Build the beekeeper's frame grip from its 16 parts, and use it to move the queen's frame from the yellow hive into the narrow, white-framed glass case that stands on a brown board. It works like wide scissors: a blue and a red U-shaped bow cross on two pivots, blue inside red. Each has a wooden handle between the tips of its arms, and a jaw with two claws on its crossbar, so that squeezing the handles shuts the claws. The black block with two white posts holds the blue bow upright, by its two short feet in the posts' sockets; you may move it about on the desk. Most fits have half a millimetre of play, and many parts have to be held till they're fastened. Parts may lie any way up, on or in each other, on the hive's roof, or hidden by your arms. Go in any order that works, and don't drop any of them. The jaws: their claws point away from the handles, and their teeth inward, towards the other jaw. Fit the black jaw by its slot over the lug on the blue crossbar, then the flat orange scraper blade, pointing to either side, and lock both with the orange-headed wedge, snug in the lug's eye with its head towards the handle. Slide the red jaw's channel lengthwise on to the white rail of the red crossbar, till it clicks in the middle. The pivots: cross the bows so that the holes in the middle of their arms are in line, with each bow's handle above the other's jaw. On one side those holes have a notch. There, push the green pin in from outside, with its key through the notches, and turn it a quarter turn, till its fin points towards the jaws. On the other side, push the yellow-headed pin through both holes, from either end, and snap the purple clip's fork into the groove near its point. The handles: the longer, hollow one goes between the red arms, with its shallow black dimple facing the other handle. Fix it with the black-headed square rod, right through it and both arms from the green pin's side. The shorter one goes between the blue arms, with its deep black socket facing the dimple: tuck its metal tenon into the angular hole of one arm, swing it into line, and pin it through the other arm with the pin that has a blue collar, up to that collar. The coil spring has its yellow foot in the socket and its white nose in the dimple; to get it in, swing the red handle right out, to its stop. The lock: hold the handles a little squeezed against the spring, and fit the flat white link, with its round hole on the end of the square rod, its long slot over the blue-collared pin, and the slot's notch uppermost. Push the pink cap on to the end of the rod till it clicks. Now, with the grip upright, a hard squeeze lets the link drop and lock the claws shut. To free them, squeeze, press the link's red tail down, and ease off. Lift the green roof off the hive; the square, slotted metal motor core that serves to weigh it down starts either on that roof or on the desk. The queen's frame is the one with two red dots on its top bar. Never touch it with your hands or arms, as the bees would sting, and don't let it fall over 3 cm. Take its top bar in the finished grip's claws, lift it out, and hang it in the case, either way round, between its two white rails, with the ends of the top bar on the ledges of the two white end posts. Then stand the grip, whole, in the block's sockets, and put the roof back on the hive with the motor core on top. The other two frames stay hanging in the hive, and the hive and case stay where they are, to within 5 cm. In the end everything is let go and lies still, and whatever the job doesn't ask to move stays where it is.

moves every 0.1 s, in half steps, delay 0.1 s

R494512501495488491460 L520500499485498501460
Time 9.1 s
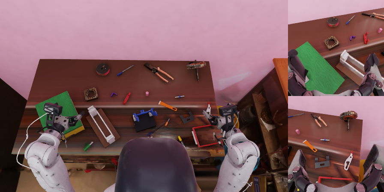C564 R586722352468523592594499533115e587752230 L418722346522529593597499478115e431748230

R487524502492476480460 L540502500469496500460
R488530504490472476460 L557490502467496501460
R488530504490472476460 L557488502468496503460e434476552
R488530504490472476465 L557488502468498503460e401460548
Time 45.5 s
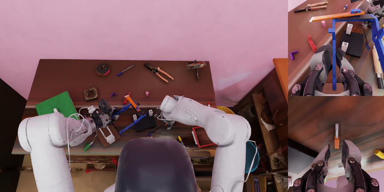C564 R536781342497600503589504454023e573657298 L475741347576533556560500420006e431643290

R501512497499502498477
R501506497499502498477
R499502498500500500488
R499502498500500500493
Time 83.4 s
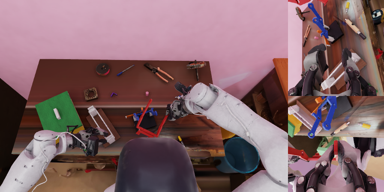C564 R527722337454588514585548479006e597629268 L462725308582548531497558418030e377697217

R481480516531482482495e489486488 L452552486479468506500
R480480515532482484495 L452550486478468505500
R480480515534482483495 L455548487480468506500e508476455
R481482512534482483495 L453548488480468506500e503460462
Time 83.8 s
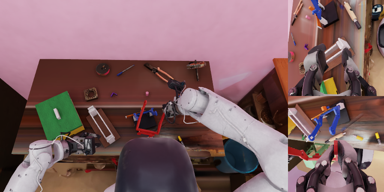C564 R524719340463588529592539500006e594626265 L452734307571556542515546413030e380697207

R482480514531482482495 L453554484477468507500
R482480514531482482495 L452554486477468507500
R481480516534482483495 L455550487479468506500
R480482513531482482495e486490491 L453548488480468506500e501470484
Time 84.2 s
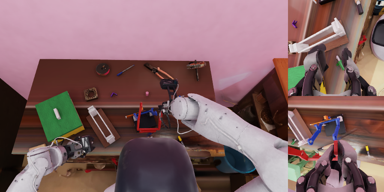C564 R522716344470584544595525518006e590622263 L442745305557567548534534412030e381692201

R480480513531482482495e486492494 L455548487480468506500e499466489
R478480514532482484495 L453554484477468507500
R481482512531482482495 L454552485478468505500
R488488508519490488495 L460546487480472506500
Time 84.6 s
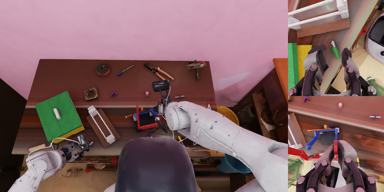C564 R518712347473577559594507533006e587621261 L432754304543575550553524419030e381689199

R495494503507496496495 L462540488482476505500
R498496501 L470532490486480503500
R498496501 L481520494492490502500
R499494503 L487516493492492502500
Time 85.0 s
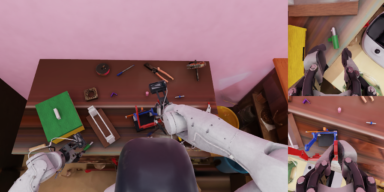C564 R518712347474576560594505535006e585620261 L426760303534580548563518425030e380688199

R499494503 L486518494492490502500
R499494503 L486518494492490502500
R499496503 L486516494494492501500
R499496503 L488514495495492503500e495488507
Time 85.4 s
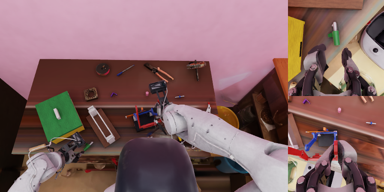C564 R518712347474576560594505535006e585620261 L423763302531583547568516428030e380687200

R499496503 L488516495495492503500e496488509
R499496503 L490514494494494501500
R499496503 L490512494494494501500
R499496503 L493508495
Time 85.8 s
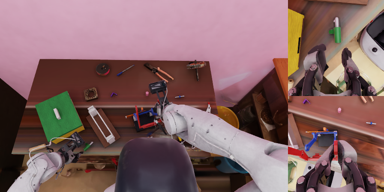C564 R518712347474575560593504535006e585620260 L421765302527584546571515431030e379686201

L498504496
L498504496
L498504496
L498504496
L499504498
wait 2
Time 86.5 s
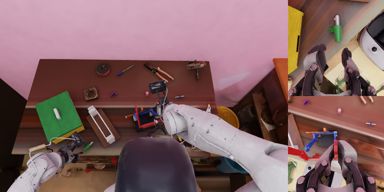C564 R518711347474575560593504535006e585620260 L421765301527585546571514431030e379686202

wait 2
L510518506
L517534511500496500500
L520536512
L516528510
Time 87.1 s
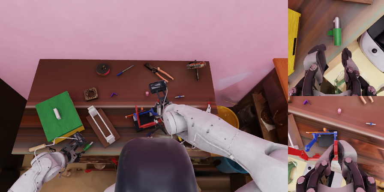C564 R518711347474575560593504535006e585620260 L423771303526585546573514433030e377685207

L508514507
L507512505
L506512508500498500500
L508512507
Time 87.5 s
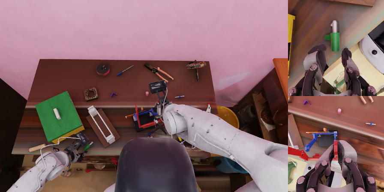C564 R518711347474575560593504535006e585620260 L425774304526585546573514433030e376684212

L508512507
L508512507
L505506504
L503506505
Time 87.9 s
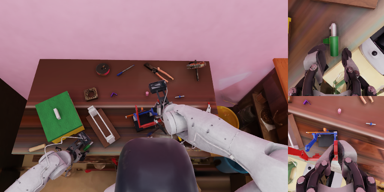C564 R518711347474575560593504535006e585620260 L426776305526585546573514433030e375683217

L504508507
L503506505502500499470
L502500504502500499470
L501498502500500500482
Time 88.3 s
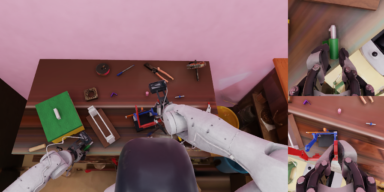C564 R518711347474575560593504535006e585620260 L427777306526585546573514433017e374682218

L499498503500500500483
L499498503500500500483
L499498503500500500483
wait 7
L502476499
L502450499
L528426519507506501490
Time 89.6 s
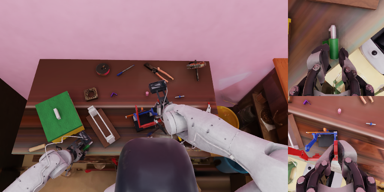C564 R518711347474575560593504535006e585620260 L426773305526586545573513433017e374682218

L551418534511514503490
L568416541513520507490
L573418546513522507490
L577420546513522507490
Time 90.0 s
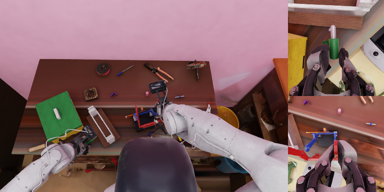C564 R518711347474575560593504535006e585620260 L438758313528584547565520427017e374680223

L577422546514522509490
L574446543514522509490
L568470540511522508490
L564484537508520507490
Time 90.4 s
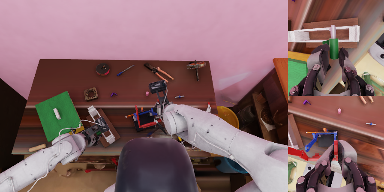C564 R518711347474575560593504535006e585620260 L452747321530581550552530420017e375673241

L562498538510518506490e523482585
L561512536510518506490e528494585
L560522530507516505490
L540516520505512504490
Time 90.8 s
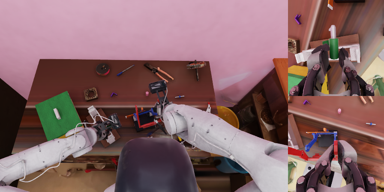C564 R518711347474575560593504535006e585620260 L464747329533579552541538417017e380668256

L531514516504510503490
L530512518504508503490
L529512517504508503490
L524510512504506503490
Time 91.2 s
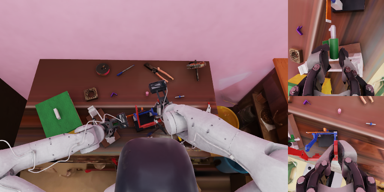C564 R518711347474575560593504535006e585620260 L471749333534578552534541415017e385667265

L519510511504504503490
L515508508501504502490
L513506507501504502490e506512512
L513506507503504501490e505512511
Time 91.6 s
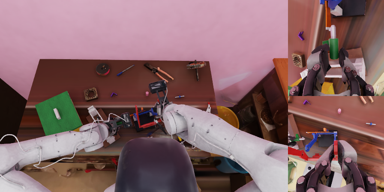C564 R518711347474575560593504535006e585620260 L474750334534578552531543415017e387667269

L514508506
L514506506500504500490
L508504503
hold
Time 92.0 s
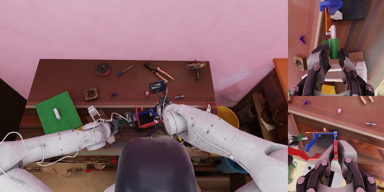C564 R518711347474575560593504535006e585620260 L476751336535578552529544415017e388668271

hold
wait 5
R500502504496498502495
R502504508494496505495
R505508511492496506495
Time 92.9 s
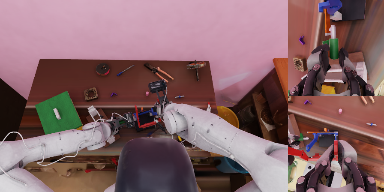C564 R517711348471576559593507537006e586620261 L476751335535578552529543415017e388668271

R505510511491496505495
R503514510495498503495
R502518508
R501514502
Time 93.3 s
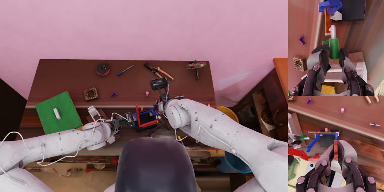C564 R517713350468577556592510539006e587622263 L476751335535578552529543415017e388668271

R497508499
R495504498
R494504496
R494502496
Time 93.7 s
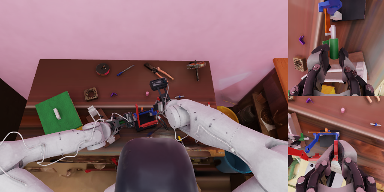C564 R517714350468577556592510538006e587622264 L476751335535578552529543415017e388668271

R495506498
R496508500
R496510500499502498495
R496510500501502497495
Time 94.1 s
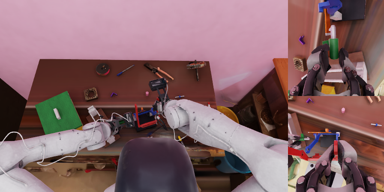C564 R516715350469577556592510538006e586622264 L476751335535578552529543415017e388668271

R495508498
R498506496
R498504496
R498504496
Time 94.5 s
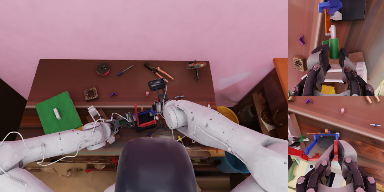C564 R516715350470577557592509538006e584622265 L476751335535578552529543415017e388668271

R499504498
R499504498
R498504496
R498504496
R499504498
R499504498
R498504496
R499504498
R499504498
R496512500499502494495
R492518502501504488495
R488534508503502492495
R489546514
R495556516
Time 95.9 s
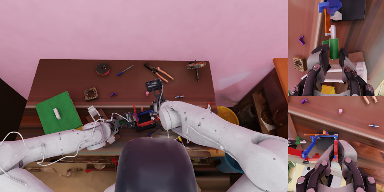C564 R514721353474577559593504536006e580624270 L476751335535578552529543415017e388668271

R496556518
R495556516
R494552514e497534542
R497536508e502526530
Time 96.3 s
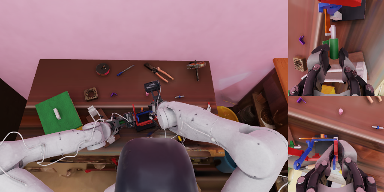C564 R513730356475577559593503536006e577628276 L476751335535578552529543415017e388668271

R495528507
R496526509
R495528507
R498526505
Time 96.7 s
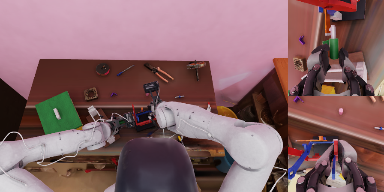C564 R513735358474577558593504536006e577631280 L476751335535578552529543415017e388668271

R499518503
R499516503
R497516504
R499516503
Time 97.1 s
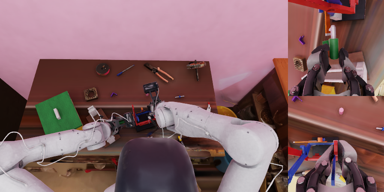C564 R512737359474577558593504536006e576633282 L476751335535578552529543415017e388668271

R500510500 L504502500499498498490
R500506500 L510506502497496495490
R500504500 L508504503
R501504497
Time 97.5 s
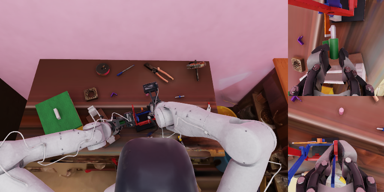C564 R512738360474577558593504536006e576634283 L477752335536578551531542415017e389668272

R501504497
R501504497
R501504497
R501504497
R501504497
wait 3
R503504496500502500495 L507500501500502500490
R504506494500504500495 L513500503499504498490
R503504492 L510502502
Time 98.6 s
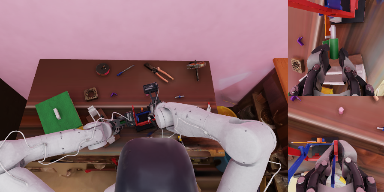C564 R513739359475577559594504535006e576634283 L478752336537578551530541414017e389668273

R500502496 L508502503500504500490
L513502503500506500490
L511500503
L504500503
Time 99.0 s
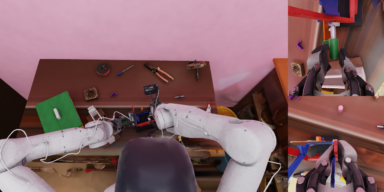C564 R513739358476577558594503535006e576634283 L480752336539578549528541413017e390668274

hold
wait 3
R500498500 L504500500
R501496502 L508500503
L511500503
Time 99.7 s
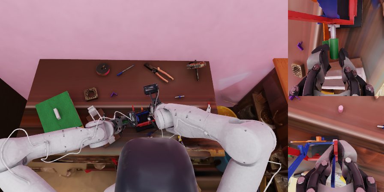C564 R513739358475577558594504534006e576634283 L482752337539578549528541413017e391669275

L508502503
L508502503
L511500503
L506500504
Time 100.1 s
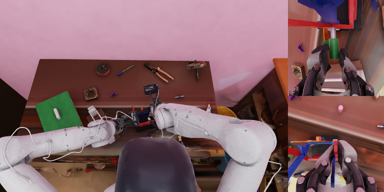C564 R513739358476577558594504534006e576634283 L484752337539578549528541413017e392669276

hold
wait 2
L503500501
L508500503
L513500503
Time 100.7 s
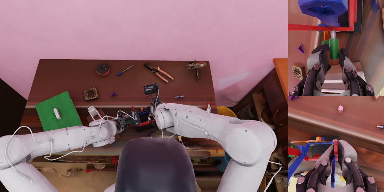C564 R513739358475577558594504534006e576634283 L484752338539578549528541413017e393669278

L513500504
L513500504
L513500504
L507500501
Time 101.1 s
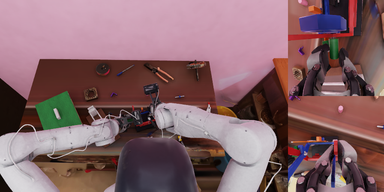C564 R513739358475577558594504535006e576634283 L487752338539578549528541413017e395669279

hold
hold
hold
L502500499500502500514
L502500499500502500513
